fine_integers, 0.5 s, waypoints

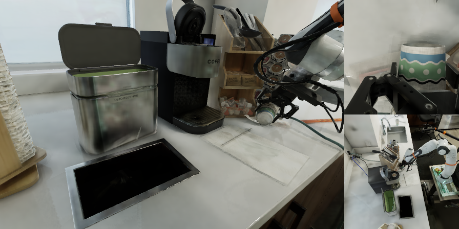R 597 -215 28, 36 19 -91, 80 43 41, 76. Camera 277 486 319, 74 -53 -41, -57 -82 5
59674,-21474,2794,14727,24658,5204,7625

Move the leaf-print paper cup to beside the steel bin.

59747,-21694,2870,14780,24684,5162,7111
